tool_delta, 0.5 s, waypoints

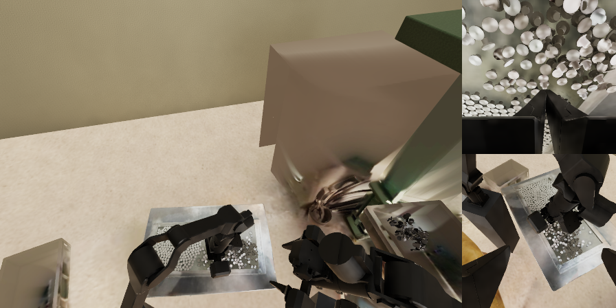R 109 570 160, -68 66 33, 44 1 90, 86. L -90 833 268, -36 93 -8, 24 1 -97, 0. Camera 847, -1 74 67, 100 2 0

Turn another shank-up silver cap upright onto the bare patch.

R500500500 L499508501499501500500
